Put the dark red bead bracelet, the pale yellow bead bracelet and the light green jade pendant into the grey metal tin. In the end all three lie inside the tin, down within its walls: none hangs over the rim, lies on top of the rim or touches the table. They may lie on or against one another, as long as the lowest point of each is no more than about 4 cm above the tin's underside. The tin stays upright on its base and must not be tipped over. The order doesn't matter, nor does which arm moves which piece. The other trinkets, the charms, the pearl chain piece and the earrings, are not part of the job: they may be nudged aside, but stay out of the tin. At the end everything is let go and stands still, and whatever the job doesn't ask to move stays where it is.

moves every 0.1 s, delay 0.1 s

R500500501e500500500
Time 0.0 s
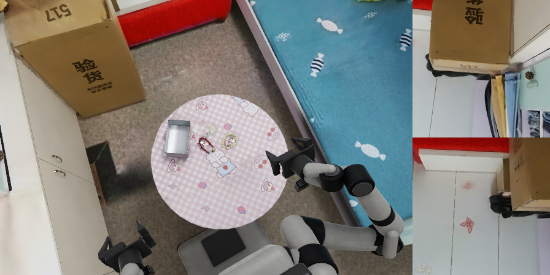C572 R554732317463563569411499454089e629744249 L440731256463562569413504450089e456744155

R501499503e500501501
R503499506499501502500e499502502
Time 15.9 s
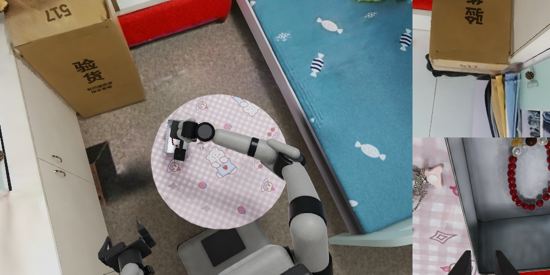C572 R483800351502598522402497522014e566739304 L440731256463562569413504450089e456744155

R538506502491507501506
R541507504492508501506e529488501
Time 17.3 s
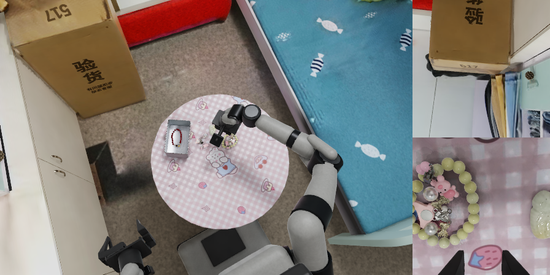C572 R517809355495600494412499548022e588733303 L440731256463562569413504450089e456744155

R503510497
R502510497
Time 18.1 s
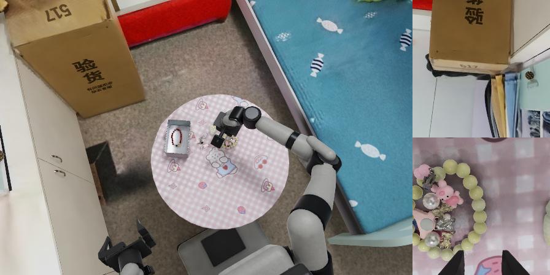C572 R518814355496600493413499549022e587735302 L440731256463562569413504450089e456744155

R500502498
R501502498
R501502498
hold
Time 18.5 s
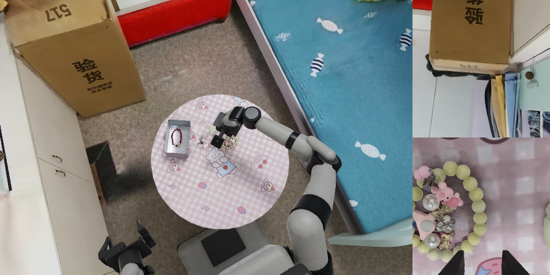C572 R518814354496600493412499548022e587735302 L440731256463562569413504450089e456744155

hold
hold
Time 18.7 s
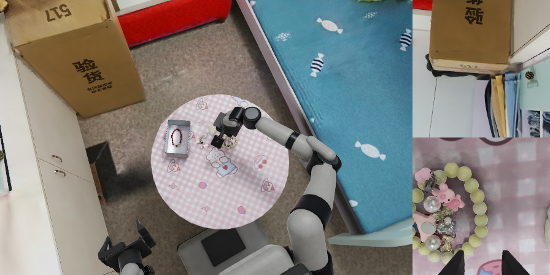C572 R519814354496600493412500548022e587735302 L440731256463562569413504450089e456744155

hold
R500507499
R500513499
R500516498
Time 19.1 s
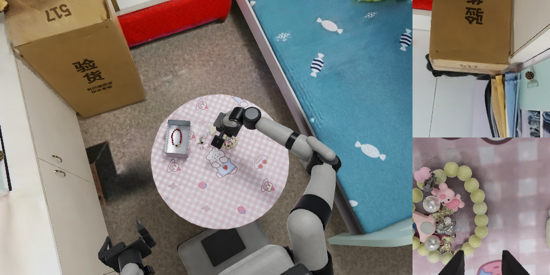C572 R519817354496600493412500548022e587736302 L440731256463562569413504450089e456744155

R498514497
R497511498
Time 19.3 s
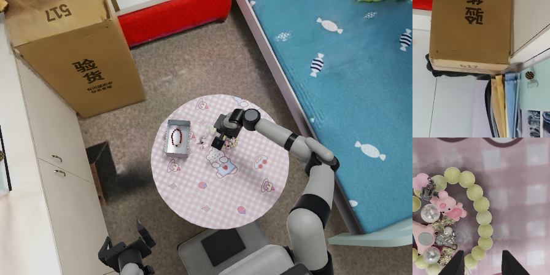C572 R519820354496600493413500548022e586738302 L440731256463562569413504450089e456744155

R497509499
R498507499
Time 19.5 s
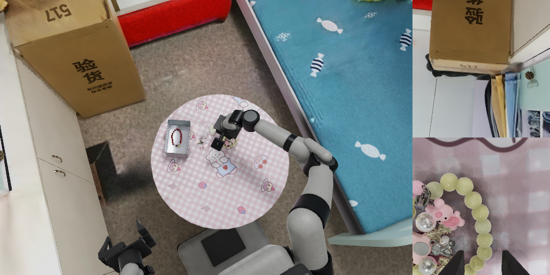C572 R519821354496600493412500548022e586739302 L440731256463562569413504450089e456744155

R499506499
R498505500
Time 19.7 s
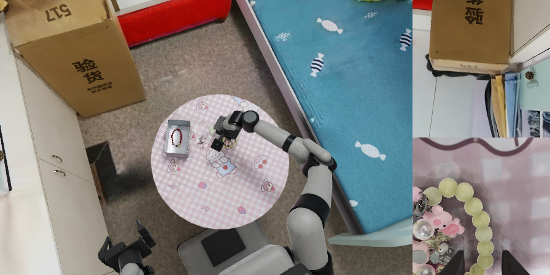C572 R519823353496600493412500548022e585739302 L440731256463562569413504450089e456744155

R498504500
R498503500
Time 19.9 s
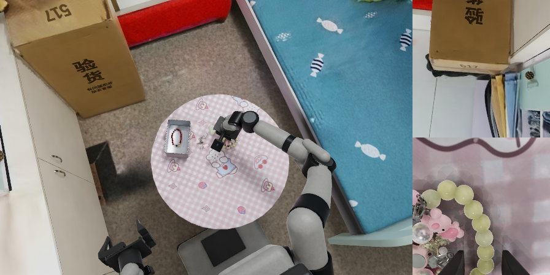C572 R519824353496600493412500548022e585740302 L440731256463562569413504450089e456744155

R498501500
R499500500500500500484
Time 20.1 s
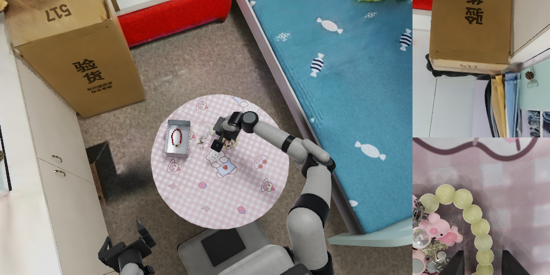C572 R519824353496600493412500548022e585740302 L440731256463562569413504450089e456744155

R499500501500500500484
R499500500500500500493
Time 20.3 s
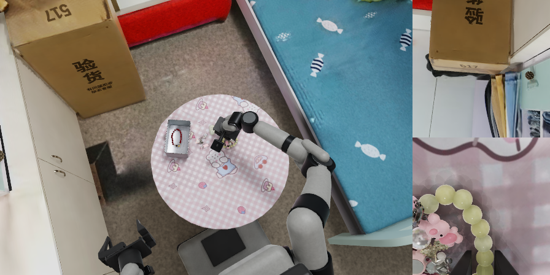C572 R518824353496600493412500548007e585740302 L440731256463562569413504450089e456744155

hold
hold
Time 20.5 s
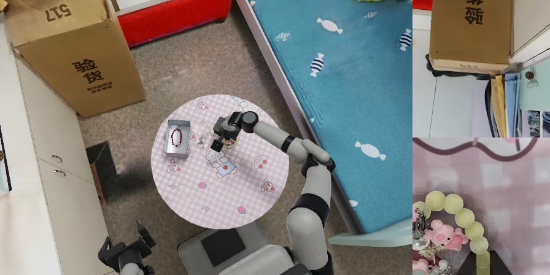C572 R518824353496600493412500548007e585740302 L440731256463562569413504450089e456744155

hold
R499493500
R499485500
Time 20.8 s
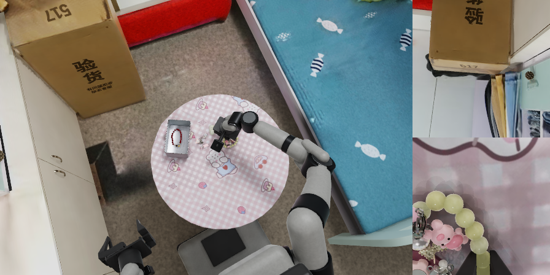C572 R518824353496600493412500548007e585740302 L440731256463562569413504450089e456744155

R501476501
R502469502
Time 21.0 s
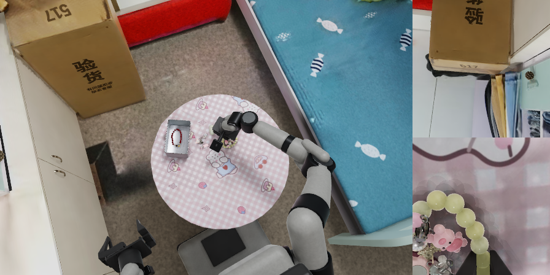C572 R517819353495600493412499548007e586738302 L440731256463562569413504450089e456744155

R505471503
R505475501
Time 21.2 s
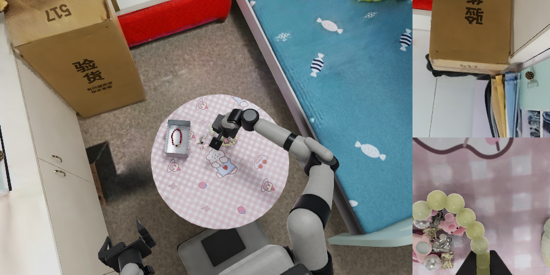C572 R517814354494600493412498548007e587736302 L440731256463562569413504450089e456744155

R505486499
R505494499
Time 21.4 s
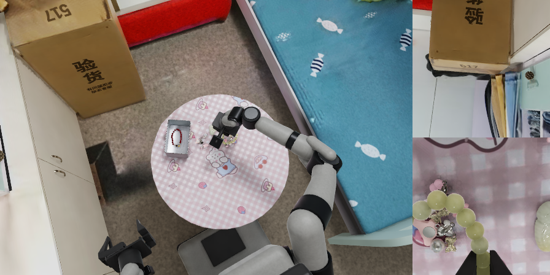C572 R517811354495600494412498548007e588734302 L440731256463562569413504450089e456744155

R504498498
R504499498
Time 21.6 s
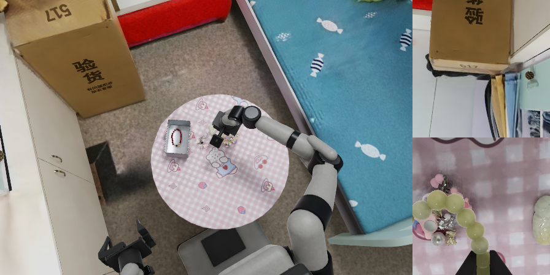C572 R517811354495600494412498548007e588734302 L440731256463562569413504450089e456744155

R503499498
R503499498
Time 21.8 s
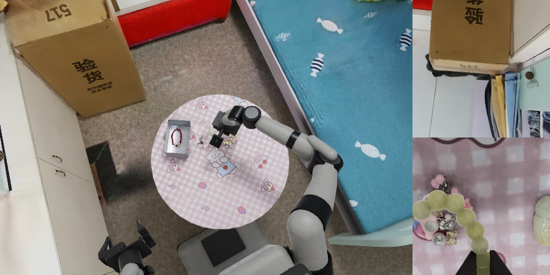C572 R517811354495600493412499548007e588734302 L440731256463562569413504450089e456744155

R503499499
hold
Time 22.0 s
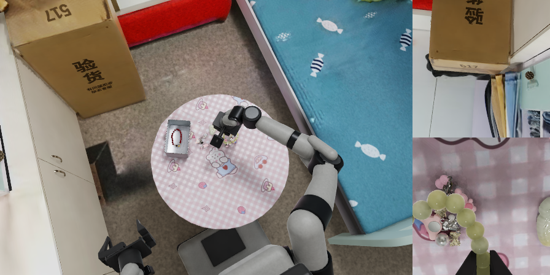C572 R518811354495600493412499548007e588734302 L440731256463562569413504450089e456744155

hold
hold
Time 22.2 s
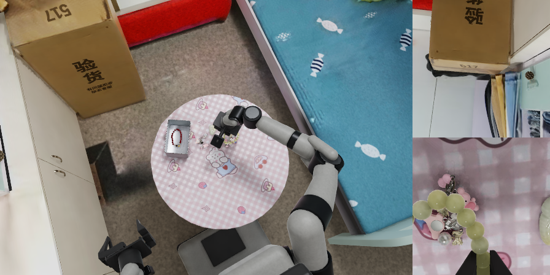C572 R518811354496600493412500548007e589734302 L440731256463562569413504450089e456744155

hold
R491493499501499502500
R484486498502499503500
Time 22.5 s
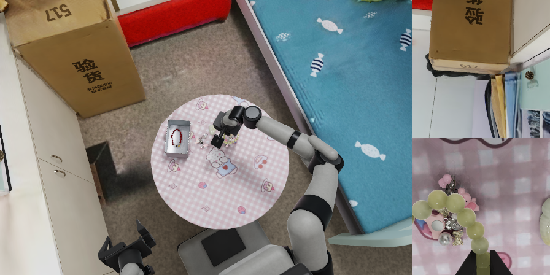C572 R518810353495600493412499548007e589733302 L440731256463562569413504450089e456744155

R472485497503499504500
R465488498504498504500
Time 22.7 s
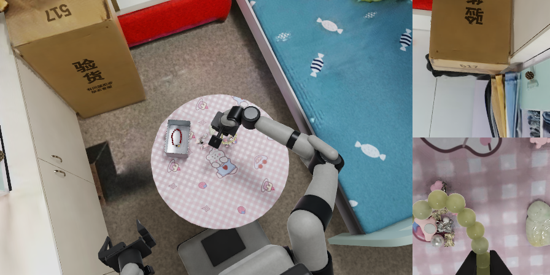C572 R514807353493600495413497548007e588733303 L440731256463562569413504450089e456744155

R463493496504498504500
R460493494504497505500
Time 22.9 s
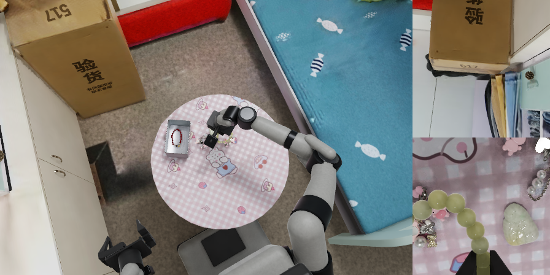C572 R507806352492600497412494547007e585734303 L440731256463562569413504450089e456744155

R460492495504497506500
R460491497504498506505
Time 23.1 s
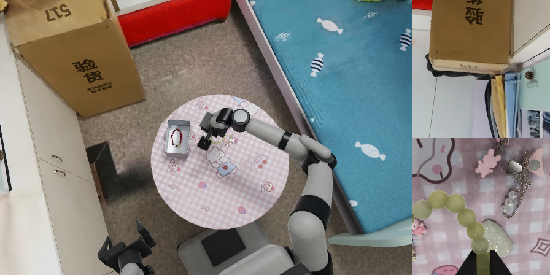C572 R501804351489599499411491546007e582735304 L440731256463562569413504450089e456744155

R459492497505498506500
R459492497505498506500
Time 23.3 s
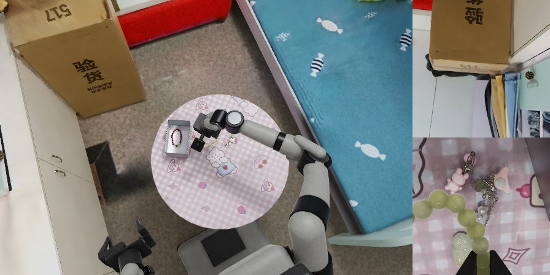C572 R493802350486599502411486544007e579736304 L440731256463562569413504450089e456744155

R461493497504498506500
R462493498505498506500
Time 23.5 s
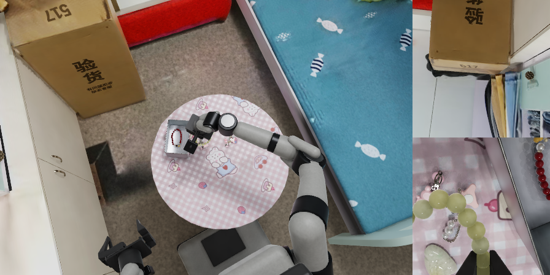C572 R486801349482598503411482542007e575737304 L440731256463562569413504450089e456744155

R461493498505498506500
R462493497504498506500
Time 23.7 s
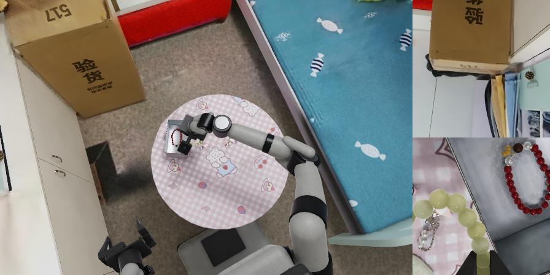C572 R479800348479598506411478540007e571738305 L440731256463562569413504450089e456744155

R461497497504498506500
R460502498505498506500
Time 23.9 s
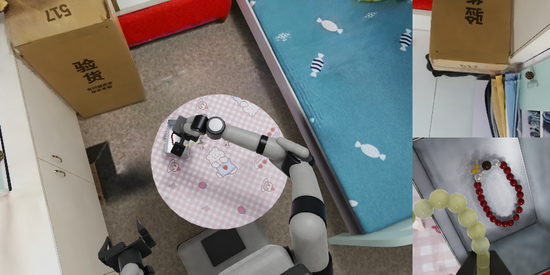C572 R472799348476597509411474538007e567739304 L440731256463562569413504450089e456744155

R465504496504499505500
R478517496502499504500
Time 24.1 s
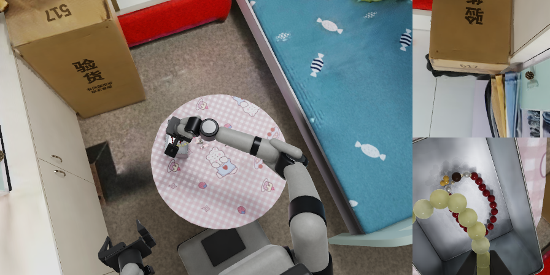C572 R466799347473596511412471536007e562740304 L440731256463562569413504450089e456744155

R490527499
R498533500
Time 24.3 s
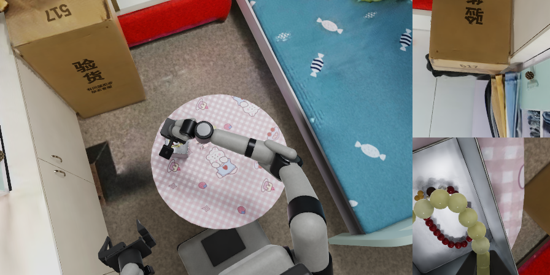C572 R463803347471595512412468536007e560742303 L440731256463562569413504450089e456744155

R499527499
R495518498
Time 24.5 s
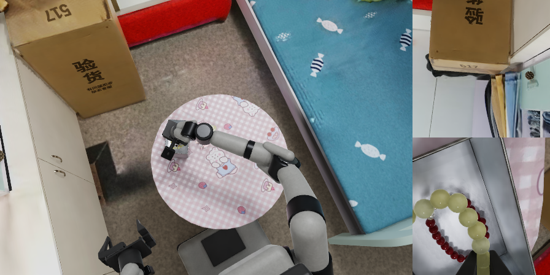C572 R465810348473595512412470537007e559744302 L440731256463562569413504450089e456744155

R493513498
R495512499
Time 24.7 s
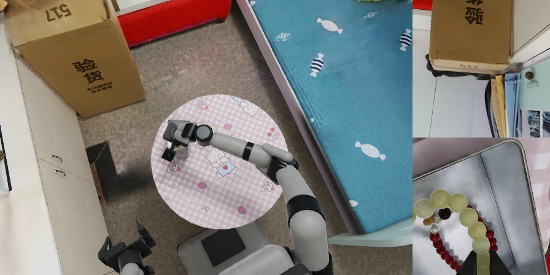C572 R464812347472595512412470536007e558745302 L440731256463562569413504450089e456744155

R497510500
R497510499
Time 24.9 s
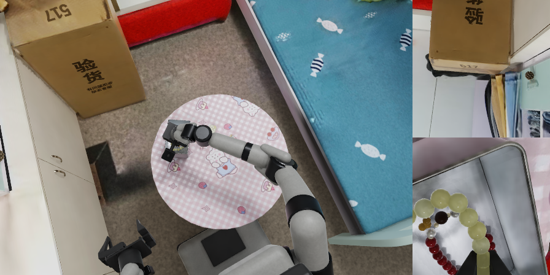C572 R464813348472595512412470536007e557745301 L440731256463562569413504450089e456744155

R497509500
R496509499
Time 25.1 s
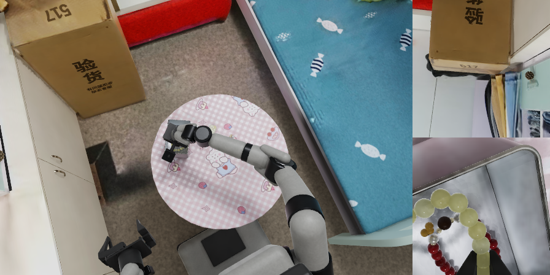C572 R464815347472595512412470536007e557746301 L440731256463562569413504450089e456744155

R497509499
R497506499500500501514
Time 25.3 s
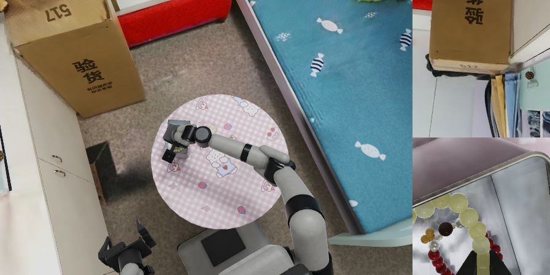C572 R464817347472595512412470536007e556746301 L440731256463562569413504450089e456744155

R497504500500500501509
R496502500501500501505
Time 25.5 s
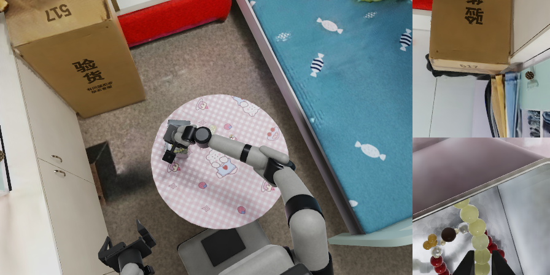C572 R464817347472595512412470536016e556747301 L440731256463562569413504450089e456744155

R497501500
R497500500
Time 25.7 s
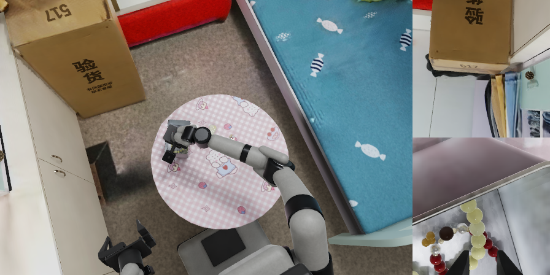C572 R464817347472595512412470536016e556747301 L440731256463562569413504450089e456744155

R497500501
R498501500
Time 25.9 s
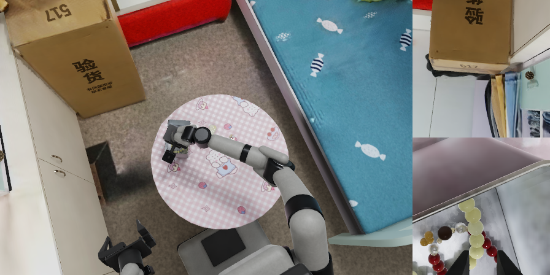C572 R463817347472595512412469536016e556747301 L440731256463562569413504450089e456744155

R498501499
hold
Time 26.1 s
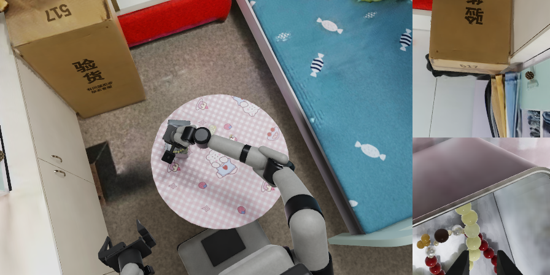C572 R463817347471595512412469536016e556747301 L440731256463562569413504450089e456744155

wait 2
R500489501
R500477501
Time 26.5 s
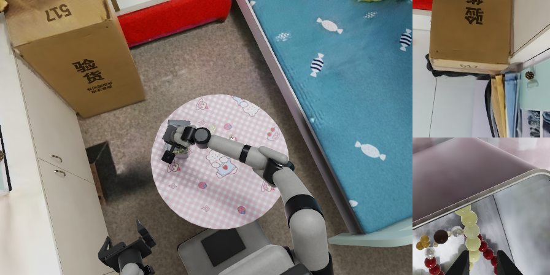C572 R463817347471595513412469536016e556747301 L440731256463562569413504450089e456744155

R506462501500498499500
R514453505501497497500
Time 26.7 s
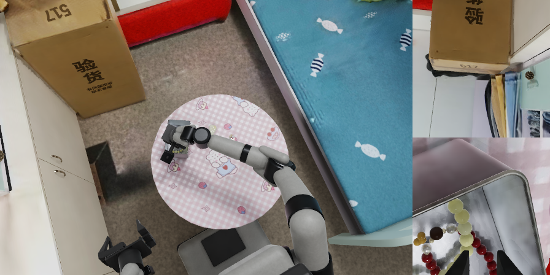C572 R462810346470595511412468535016e558745302 L440731256463562569413504450089e456744155

R528467511502496493508
R537484513502494491508
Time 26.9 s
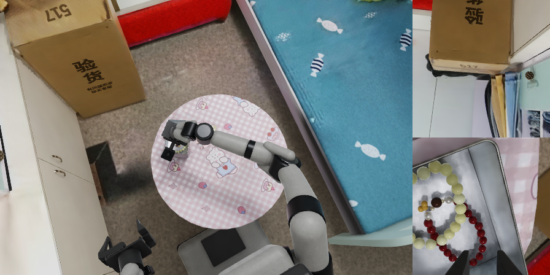C572 R467801349474596513410471531020e562740304 L440731256463562569413504450089e456744155

R539493511502493491506
R541499510502493491509
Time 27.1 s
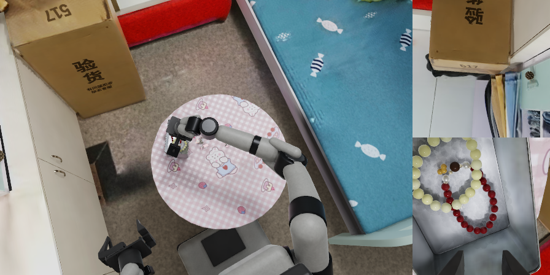C572 R473801351477597513407475528023e566738305 L440731256463562569413504450089e456744155

R539500509502492490509
R537499510502493491505
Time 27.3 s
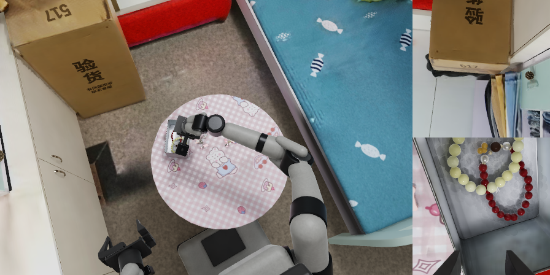C572 R480802353482598513405480522030e569736305 L440731256463562569413504450089e456744155

R537504510502493491508
R538511510502493490508
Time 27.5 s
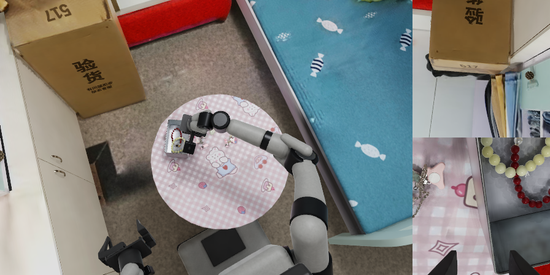C572 R486802354486598514403484517033e572734305 L440731256463562569413504450089e456744155

R536512509503493490505
R535512511503494491509
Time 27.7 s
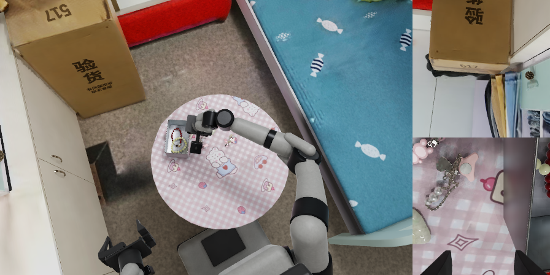C572 R492805355491599515401490511037e573733305 L440731256463562569413504450089e456744155

R531510510502495493508
R524509509502496495505
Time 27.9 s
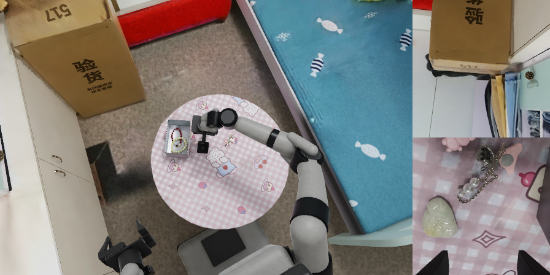C572 R498807357496599516400494508043e575733305 L440731256463562569413504450089e456744155

R519507507501496495500
R516506505501497496500
